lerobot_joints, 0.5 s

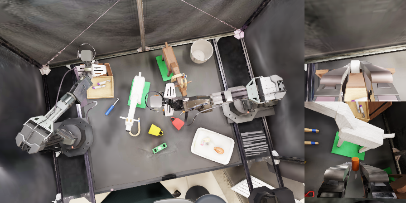R joints -2 2 13 -31 48 20, 103 -13 215, 39 47 -79, 92 -19 34, 13. L joints 48 -10 38 -136 -37 113, 349 276 163, 64 -9 -76, -16 -99 -1, 16. Camera -89 61 1346, 15 -4 -99, -19 -98 1
{"right_j1.pos": -1.6, "right_j2.pos": 1.9, "right_j3.pos": 13.3, "right_j4.pos": -31.0, "right_j5.pos": 48.3, "right_j6.pos": 19.8, "right_grip.pos": 18, "left_j1.pos": 48.0, "left_j2.pos": -10.1, "left_j3.pos": 38.4, "left_j4.pos": -135.7, "left_j5.pos": -36.9, "left_j6.pos": 113.2, "left_grip.pos": 22}

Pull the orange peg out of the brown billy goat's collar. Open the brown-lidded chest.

{"right_j1.pos": 4.5, "right_j2.pos": 4.8, "right_j3.pos": 12.6, "right_j4.pos": -23.9, "right_j5.pos": 56.0, "right_j6.pos": 17.0, "right_grip.pos": 0, "left_j1.pos": 51.2, "left_j2.pos": -4.3, "left_j3.pos": 34.1, "left_j4.pos": -135.8, "left_j5.pos": -33.9, "left_j6.pos": 114.6, "left_grip.pos": 8}
